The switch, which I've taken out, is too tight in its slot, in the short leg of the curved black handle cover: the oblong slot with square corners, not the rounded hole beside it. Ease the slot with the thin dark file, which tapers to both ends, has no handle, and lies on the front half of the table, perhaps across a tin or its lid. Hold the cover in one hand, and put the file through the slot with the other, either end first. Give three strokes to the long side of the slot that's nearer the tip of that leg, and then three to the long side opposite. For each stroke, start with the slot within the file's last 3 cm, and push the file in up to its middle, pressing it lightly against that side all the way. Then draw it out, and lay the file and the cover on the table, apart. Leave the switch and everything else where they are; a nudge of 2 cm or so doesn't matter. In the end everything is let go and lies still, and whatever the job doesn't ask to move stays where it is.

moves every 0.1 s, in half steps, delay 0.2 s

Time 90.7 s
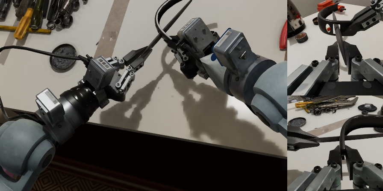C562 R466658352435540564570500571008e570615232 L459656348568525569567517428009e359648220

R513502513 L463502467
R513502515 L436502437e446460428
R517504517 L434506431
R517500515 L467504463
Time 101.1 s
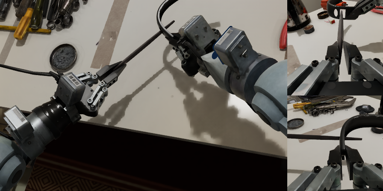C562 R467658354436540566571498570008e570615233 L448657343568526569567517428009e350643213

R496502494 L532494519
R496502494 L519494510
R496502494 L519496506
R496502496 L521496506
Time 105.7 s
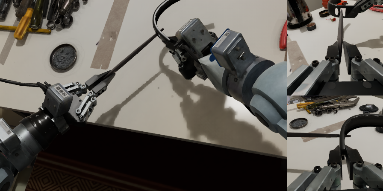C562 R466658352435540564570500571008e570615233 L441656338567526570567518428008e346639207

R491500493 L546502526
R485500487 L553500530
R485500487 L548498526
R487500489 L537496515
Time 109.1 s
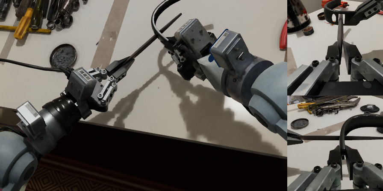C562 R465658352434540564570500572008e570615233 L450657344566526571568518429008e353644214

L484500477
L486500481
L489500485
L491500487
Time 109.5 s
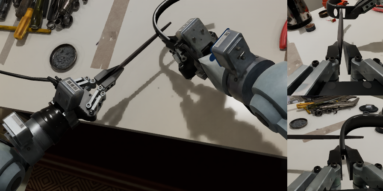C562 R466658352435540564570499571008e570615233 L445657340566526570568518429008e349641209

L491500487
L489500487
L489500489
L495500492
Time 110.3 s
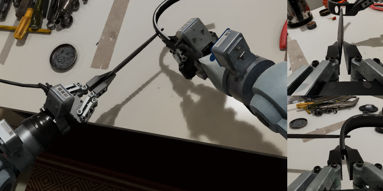C562 R466658352435540564570499571008e570615233 L441657338566526570568518429008e346639206

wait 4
L513498507
L523498514
L536498525
R492500495 L545496532
R492500495 L549494534
R491500493 L547494530
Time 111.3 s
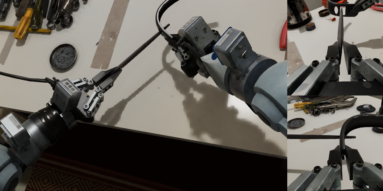C562 R467658353436540565571499570008e570615232 L445657341566527570568518429008e349641210

R492500495 L534496521
R492500495 L527496516
R492500495 L524496518
R494500497 L524496518
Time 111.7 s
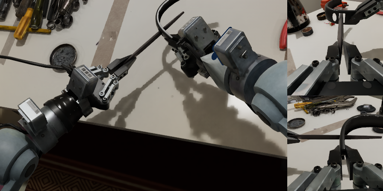C562 R467658353436540565571499571008e570615232 L452657346566526570568518429008e354645216

R496500496 L519496516
R496500498 L515496511
L515498507
L519498506
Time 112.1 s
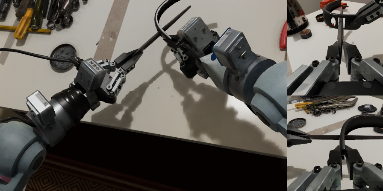C562 R466658353435540565571499571008e570615233 L456657348567526570568518429008e356647220

L519498508
L517496511
L511498507
L506498503
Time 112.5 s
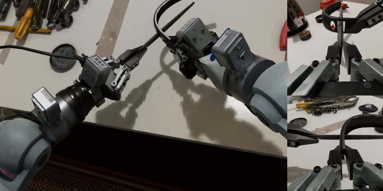C562 R466658352435540565570499571008e570615233 L458657350566526570568518429008e358648221

L504498502
L504498502
L500500500
hold
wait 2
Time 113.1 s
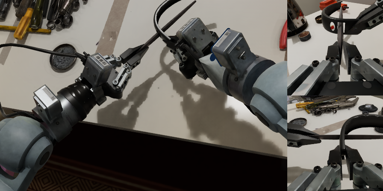C562 R466658352435540565570499571008e570615233 L458657350566526570568518429008e358648222

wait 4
L500502496
L497504490
L474504472
L452506458
R504500504 L461506463
R506500503 L461504463
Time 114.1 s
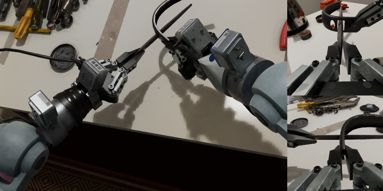C562 R465658352434540564570500572008e570615233 L455657348567526570568518429008e356647219

R504500502 L454502456
R504500502 L452504454
L452504454
L448502450
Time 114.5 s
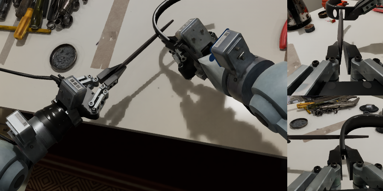C562 R465658352435540564570500571008e570615233 L445658340566526570568518429008e349641209

L452506456
R516516497492502495493 L456518476490494499493
R529532491483506489493 L457528492480488498493
R533540491483508487493 L460538505476486498493
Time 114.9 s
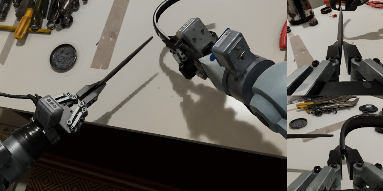C562 R466659352435541564570500571008e570615233 L435659333566526571569517430008e342634200

R527544490483508489493 L467542513478486496493
R519554490487506493493 L475558514482488496493
R514560495492504495493 L481568514484490497493
R506548496494502497493 L490554505488494499493
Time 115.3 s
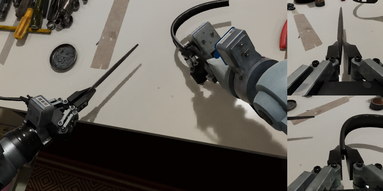C562 R473668351443554562574502567008e571614232 L427666335559536572576506435008e343634198

R500530496 L502530500
R496518498 L508518495
R496514496 L508514495
R496508496 L508510495
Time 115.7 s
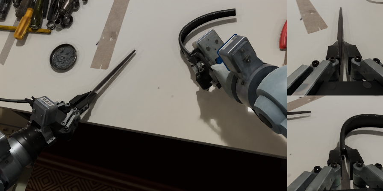C562 R475675350445557561576503565008e570615233 L424675336556540572578502438008e345636199

R496504498500500502515 L508504495500502498514
R494502497500500502514 L510502495500502498514
R494502497500498500512e503494506 L510502495500502498512
R494500499e503494506 L508502495
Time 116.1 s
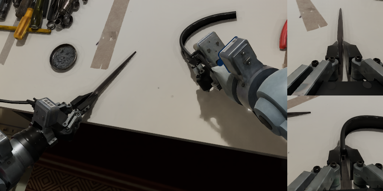C562 R475677350445557561576503565013e569616233 L424676337557540572578502438013e345636199

L508502495
L506500496
L506500497
R502476496500500500510 L502476496500500500509
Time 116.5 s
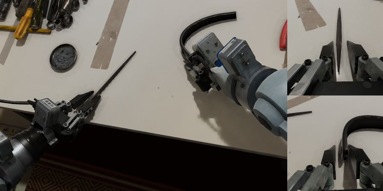C562 R474677350445557561575503566021e570615233 L424676336557540572578501437021e345636199

R503452494500500500510 L497452494500500500509
R509416491502500500522 L487422487500500500521
R513396485502500502517 L478406480500500502517
R509428491502500502511 L485436485502500502511
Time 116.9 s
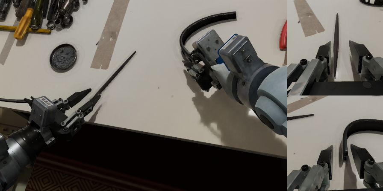C562 R475672349445558560576503565031e571613232 L425671335558540571578500437030e345635198

R500470498 L496472494
R496498498
hold
hold
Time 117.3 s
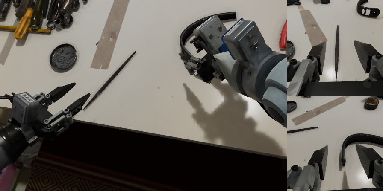C562 R477661347445557561576504565044e574608230 L423661333557540571578500437044e342632196

hold
hold
hold
hold
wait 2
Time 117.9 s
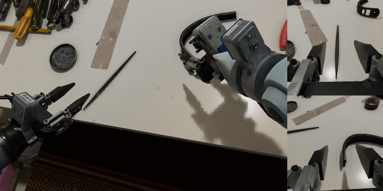C562 R477661347445557561576504565044e574608230 L422661333557540572578501437044e342632196

hold
hold
hold
hold
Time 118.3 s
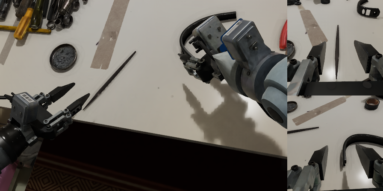C562 R477661347445557561576504565044e574608230 L422661333557540572578501437044e342632196

hold
hold
hold
hold
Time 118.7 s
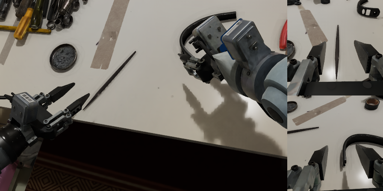C562 R477661347445557561576504565044e574608230 L422661333557540572578501437044e342632196

hold
hold
hold
hold
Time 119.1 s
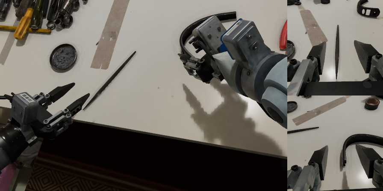C562 R477661347445557561576504565044e574608230 L422661333557540572578501437044e342632196

done
